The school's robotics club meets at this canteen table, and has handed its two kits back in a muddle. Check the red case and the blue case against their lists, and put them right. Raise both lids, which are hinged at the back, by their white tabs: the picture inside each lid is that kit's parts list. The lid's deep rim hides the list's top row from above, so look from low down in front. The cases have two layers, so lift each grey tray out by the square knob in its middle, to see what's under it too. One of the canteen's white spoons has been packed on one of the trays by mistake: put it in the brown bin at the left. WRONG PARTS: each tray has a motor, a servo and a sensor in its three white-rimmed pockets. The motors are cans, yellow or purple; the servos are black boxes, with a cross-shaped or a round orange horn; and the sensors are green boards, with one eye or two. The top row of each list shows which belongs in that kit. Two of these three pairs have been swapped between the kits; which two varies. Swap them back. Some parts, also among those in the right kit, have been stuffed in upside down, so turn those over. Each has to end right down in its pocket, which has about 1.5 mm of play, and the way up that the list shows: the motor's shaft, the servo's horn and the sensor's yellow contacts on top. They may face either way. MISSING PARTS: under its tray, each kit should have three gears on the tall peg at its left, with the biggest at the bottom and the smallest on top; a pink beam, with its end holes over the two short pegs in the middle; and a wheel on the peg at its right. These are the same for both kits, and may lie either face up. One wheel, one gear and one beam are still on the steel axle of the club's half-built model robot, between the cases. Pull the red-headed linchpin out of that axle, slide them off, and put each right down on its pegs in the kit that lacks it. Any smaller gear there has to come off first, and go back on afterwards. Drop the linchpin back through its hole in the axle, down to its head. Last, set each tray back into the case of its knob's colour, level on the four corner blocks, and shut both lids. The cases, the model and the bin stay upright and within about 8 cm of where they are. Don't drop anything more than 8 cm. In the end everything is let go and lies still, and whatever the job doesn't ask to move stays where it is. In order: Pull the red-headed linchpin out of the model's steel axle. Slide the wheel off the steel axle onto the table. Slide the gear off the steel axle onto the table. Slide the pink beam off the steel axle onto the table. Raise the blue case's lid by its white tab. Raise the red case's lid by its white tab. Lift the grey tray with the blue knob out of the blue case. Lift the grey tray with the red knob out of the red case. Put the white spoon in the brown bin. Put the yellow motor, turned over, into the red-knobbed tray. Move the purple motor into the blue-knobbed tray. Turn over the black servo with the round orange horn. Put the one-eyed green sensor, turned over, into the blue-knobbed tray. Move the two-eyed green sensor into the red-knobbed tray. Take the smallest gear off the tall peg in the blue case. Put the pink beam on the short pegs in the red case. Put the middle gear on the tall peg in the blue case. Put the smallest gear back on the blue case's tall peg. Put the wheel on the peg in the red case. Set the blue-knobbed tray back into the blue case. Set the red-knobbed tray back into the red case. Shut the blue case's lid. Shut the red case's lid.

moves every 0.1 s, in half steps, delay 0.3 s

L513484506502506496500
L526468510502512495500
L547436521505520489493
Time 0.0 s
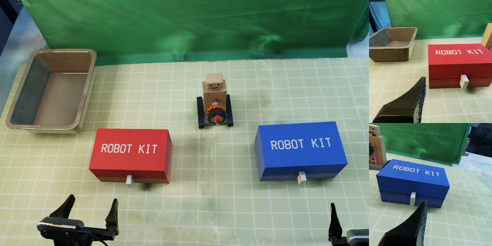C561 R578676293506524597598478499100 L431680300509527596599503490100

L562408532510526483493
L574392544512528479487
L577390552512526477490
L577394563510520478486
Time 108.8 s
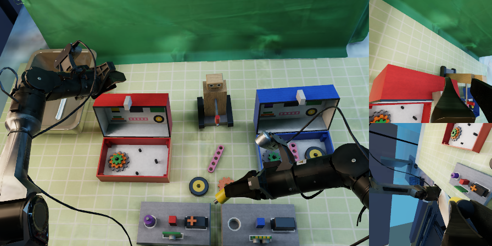C561 R508658297412548500547586521023 L447656368551566555575435510033

R499466506488514512490 L557472455492500474500
R500464511485516513490 L560470450491500472500
R500460515485520515490 L567466442488500468500
R501466512489516510490 L551472455491500476500
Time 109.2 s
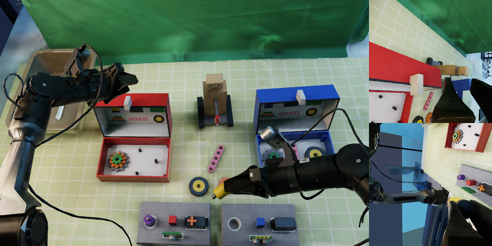C561 R508655298410543503544589510023 L455652362557562554567427513033

R501464513489516510490 L550472452491500476500
R502462516487518514490 L553470445488500473500
R500456520485520515490 L561468437488502468500
R499454522484522517490 L563464432484502467505
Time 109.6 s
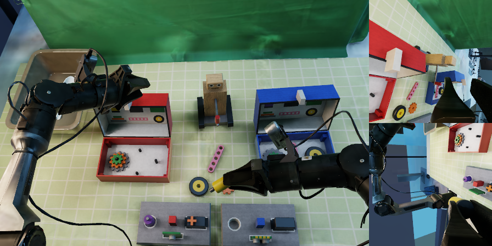C561 R508652301408540507540592498023 L464648355565557551556419518033

R499452522484522517490 L560464428484502467505
R500452520485522515490 L554466432483502468500
R499450522485522515490 L553468430482502468500
R498446523484524517490 L551468426482502468500
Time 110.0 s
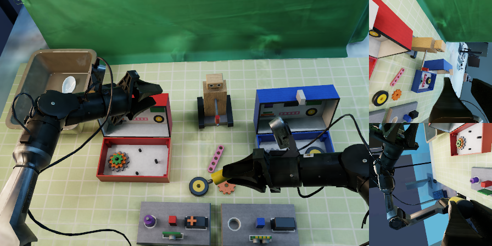C561 R507649304407535514532593483023 L474643346573549547543413525037

R499448522486522516490 L546470431481502469500
R498446523486522518490 L543470429481502469500
R498446523484522517490 L539470428479504469500
R496448523486520516490 L535474432480504471500
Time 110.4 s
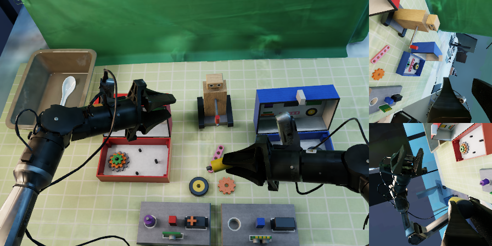C561 R508645308408531523523592468023 L482639335581541541529410534038

R497450521487518514490 L530478439483504475500
R499454517490514513490 L524482445484504477500
R500458515492512512490 L519484452487504481500
R500462511495510511490 L513484460488502484500
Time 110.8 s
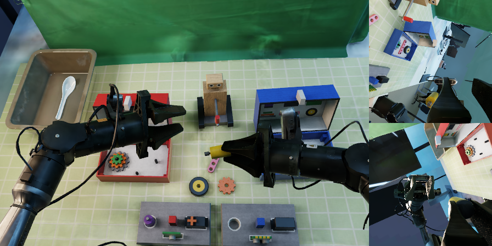C561 R507641313409528532511588455023 L489634323587533536515411544038

R499464508496508509490 L511486466490502487500
R499468506499506508490 L509490475494502489500
R499468506499506508490 L508492477493502490500
R499470506501506507490 L505492478493502490500
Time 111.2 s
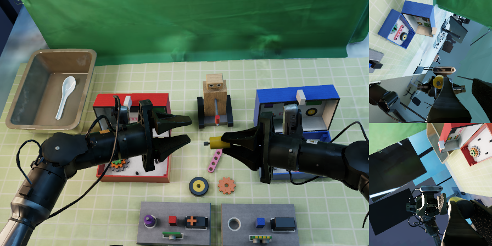C561 R507638316410526535505586449023 L491632318590529533509413549038

R499468506499506506490 L506492476493502490500
R499468506499504506490 L507492475495502491500
R498470504499504506490 L506492476495502491500
R499474502 L503494484497502492500
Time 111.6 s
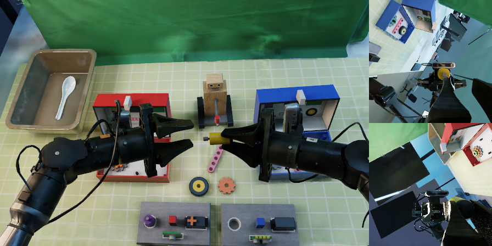C561 R507637317411526538502585447023 L492632316591527532507415552038

R500478500 L502496490
R501480498 L501496492
R499480497 L501496492
R499480497505500502490 L501498492
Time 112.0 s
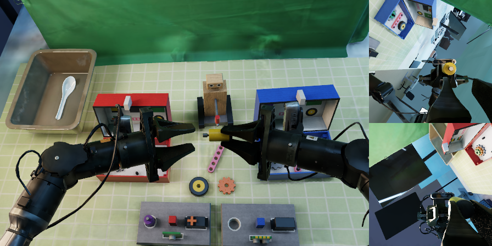C561 R507636317411525539500584445023 L492631314592525531505416553038

R501482498 L501498494
R501486498 L501498494
R501490498 L500498496
R501492498
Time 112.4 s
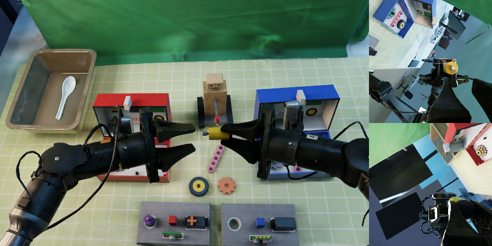C561 R507635318411524539499584446023 L492631314592524531504416554038

R501496498
hold
hold
hold
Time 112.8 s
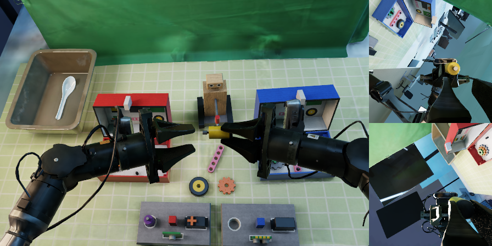C561 R507634318411524539499585447023 L492631313592523532503415553038

hold
L513506506
L526510510
L535512516
L534514522
L531512523
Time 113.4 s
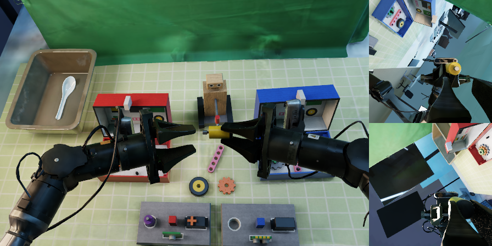C561 R507634318411523539499585447023 L494631312593523530504415552038

L526508520
L519504517
L517502516
L517502516
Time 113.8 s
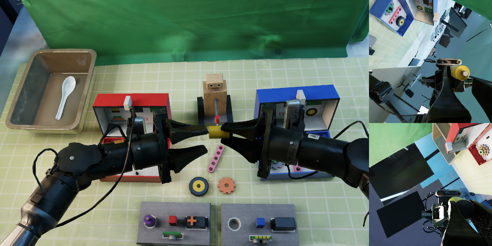C561 R507634318411523539499585447023 L499633314593523530504415553038

L519502517
L520504518
L515502515
L510502513
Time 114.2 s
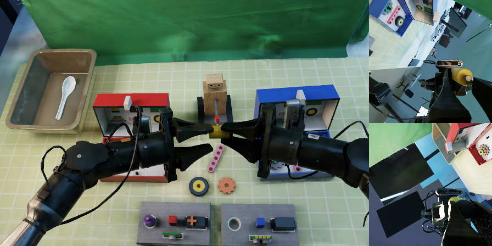C561 R507634318411523539499585447023 L502633315593523530504415553038

L506500511
L504500511
L504500511499498502463
L504500511499498502463
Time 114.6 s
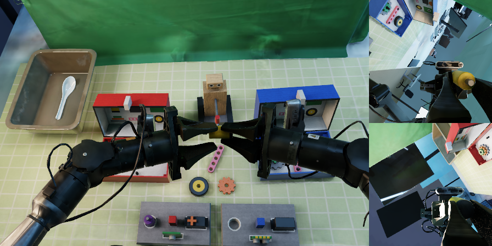C561 R507634318411523539499585447023 L503634316592523530504415553038

L504506506499500502478
L503506503499500502478
L501506503499498502478
L501504503
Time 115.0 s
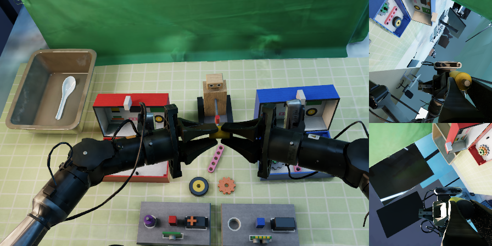C561 R507634318411523540499585447023 L503633316592523531504415552023

L501504503
L500504500
hold
L500504500
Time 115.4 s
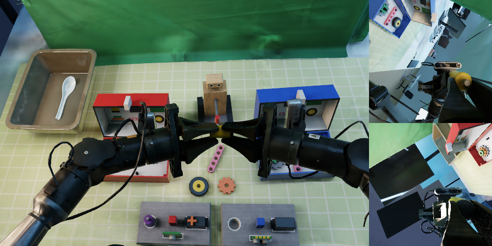C561 R507634318411523540499585447023 L503633317592523531504415552023

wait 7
R499500497500498500516
R499500497500498500516
R520494489500498500512 L490500498
R545492487 L477490492
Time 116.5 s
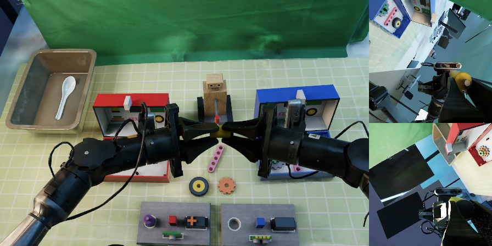C561 R507634318411523540499585447026 L503633317592523531504415552023

R536508483510494491500 L471492496510502502490
R519532482520484485500 L469496495518502508490
R495552482527476479500 L464504493529506518490
R481560485530472476500 L458510496536506523490
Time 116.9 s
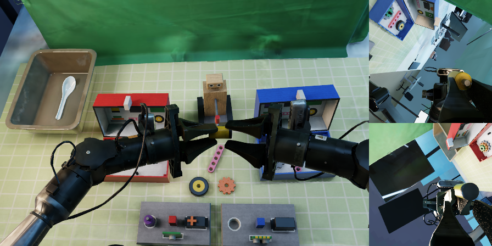C561 R510630315410521537499586449038 L501636318591526533505416554023

R474566490531472474500 L451516496541508527490
R471570491531470474500 L450518495542510530490
R471570491531470474500 L448520494541512531490
R471568491531470474500 L448520494541512531490
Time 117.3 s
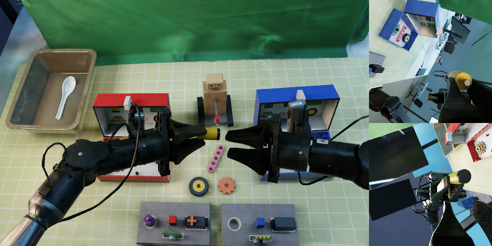C561 R507635311407524527514593465038 L495641320587533536516411542023

R473564492533470475500 L449524492540512533490
R473562492535470476500 L448524490540514533490
R472562494535470476500 L446524489537514534490
R470562493535470476500 L446526489536516536490
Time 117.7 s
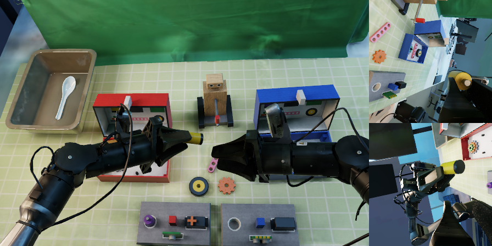C561 R501645308406532514530595488038 L485648321581543539538410521023

R472562494533470475500 L447526487535516535490
R473562497535470476500 L446528484534518537490
R474564499535472476500 L445528482532520536490
R474564499536472474500 L443528481531520538490
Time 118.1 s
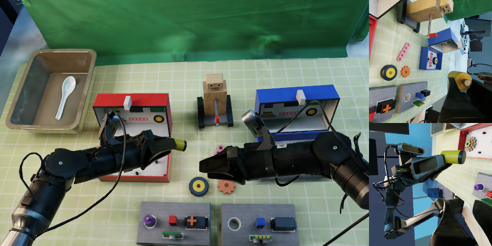C561 R495651305408539504539592509038 L477655320575551542555416505023

R473564501537474475500 L444530479529522539490
R474564504537474475500 L443530477527522538490
R473564506537474475500 L442532472524524539490
R473564506537474475500 L443532470524524539490
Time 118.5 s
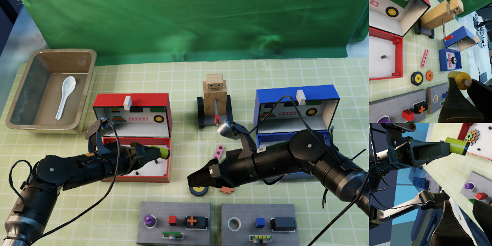C561 R489658301413549494544583533038 L467662319566561543571431487024

R473564507538474478500 L442532468521526540490
R474564508538472478500 L442534468520528539490
R474562508538472478500 L442534463517528540490
R473562507539472476500 L443534461515530540490
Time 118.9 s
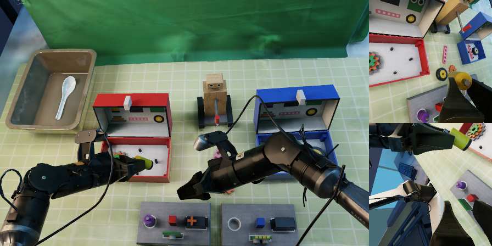C561 R484666298420559489545570555038 L457669315556570543583451472024

R473562507539474476500 L444534458511530538490
R472560509538474478500 L443534455510532537490
R472560509540474479500 L446534450507534538490
R472560509540472479500 L447534448505534537490
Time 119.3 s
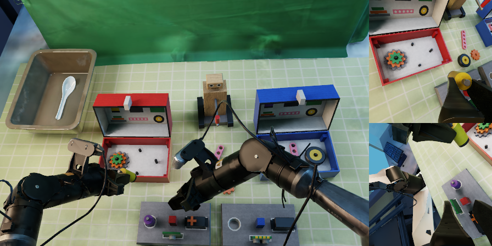C561 R478673296430570487539553575038 L446676310546579541586473456024

R472558509540472479500 L450532445502534534490
R473556512538472480500 L454528446501532531490
R482542516528482486500 L471518461502524521490
R480540515528482486500 L483510470501518513490
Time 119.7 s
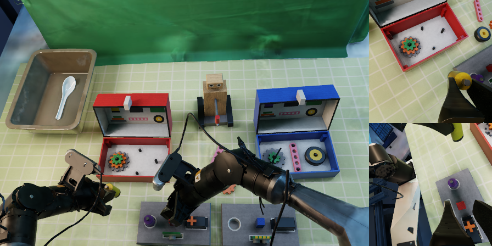C561 R472682293441580489527532591038 L435684302533588535580494440024

R479540513530482487500 L489506475500514509490
R481538513527484488500 L492502479501512507490
R483536514525486489500 L498498484500508504490
R484532517521490492500 L502496490
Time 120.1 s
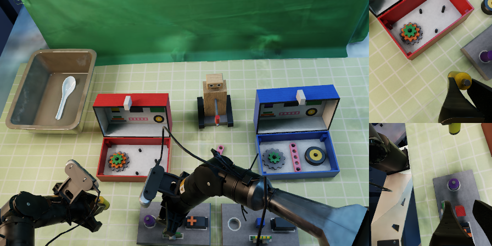C561 R469687291448585492518520596038 L432687298528591531574500433024

R486528518520492494500 L503494493
R486524518518492495500 L505494494
R487522518518494495500 L505494494
R488522517515494496500 L505494494
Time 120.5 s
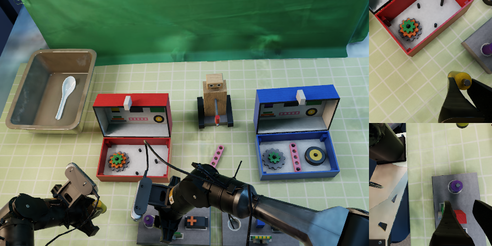C561 R466691290454588496509509599038 L430688297527591530572502431024

R488524517515494496500 L504494495
R490520517515494496500 L503496497
R492516518512496499500
R495512520509500500500
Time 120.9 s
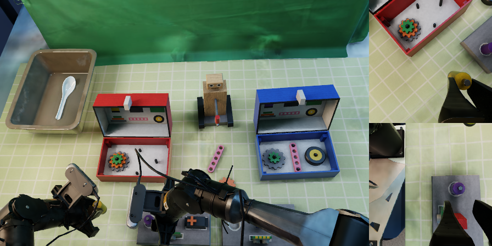C561 R465693290456590498504504600038 L431687296527591530572502430024

R497510521506502501500
R497510521506502501500
R495510520506502501500
R497508516506502501500
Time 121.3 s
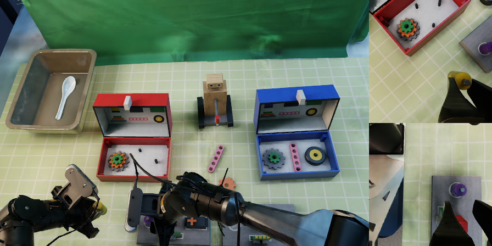C561 R464694290457590499502502600038 L431687296527591530572502430024

R500504511
R499502506
hold
hold
